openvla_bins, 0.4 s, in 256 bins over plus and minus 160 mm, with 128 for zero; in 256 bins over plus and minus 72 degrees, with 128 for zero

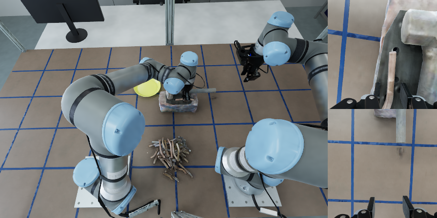R 405 -161 871, 0 49 87, -7 -87 49, 42. L 117 -63 1003, 3 50 87, -11 -86 50, 30. Camera 975, -3 -49 -87

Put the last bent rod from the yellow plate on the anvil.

128 128 128 128 128 128 123 119 107 76 128 128 128 183
